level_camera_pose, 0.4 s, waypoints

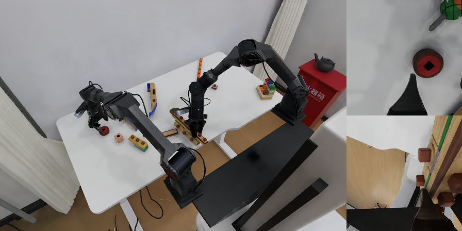R 107 840 594, 0 82 -57, 66 43 62, 31. L -360 868 672, 1 100 0, 31 -1 95, 63. Camera 932, 0 77 64, 100 0 0
R527710398500582443566543562031 L410717418501600500531499595063

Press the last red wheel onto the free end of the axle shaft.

R522708397494578438571547553000 L410717418501600500531499595062
